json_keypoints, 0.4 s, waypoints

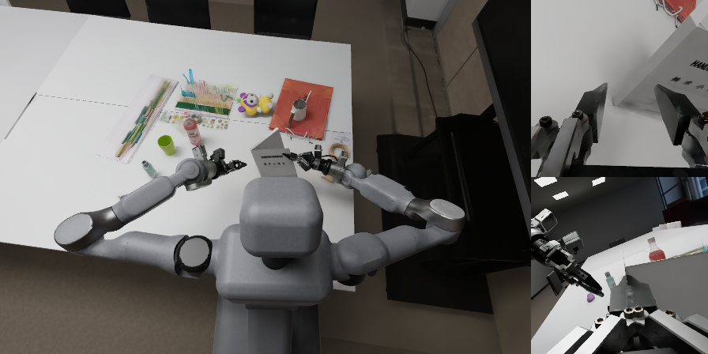R 456 -40 248, 25 96 9, 94 -22 -25, 1. L 420 137 197, 51 -48 -72, 6 -81 58, 44. Camera -155 27 1206, 46 1 -89, 3 -100 1
{"right": {"points": [425.9, -155.9, 237.2, 446.3, -37.9, 250.6, 465.8, -42.5, 245.4]}, "left": {"points": [359.3, 194.3, 283.2, 422.3, 111.2, 215.7, 418.4, 163.1, 178.5]}}

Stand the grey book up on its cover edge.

{"right": {"points": [399.7, -194.1, 189.7, 412.0, -80.3, 227.1, 431.6, -83.5, 225.0]}, "left": {"points": [359.3, 194.3, 283.2, 422.3, 111.4, 215.6, 418.4, 163.0, 178.6]}}
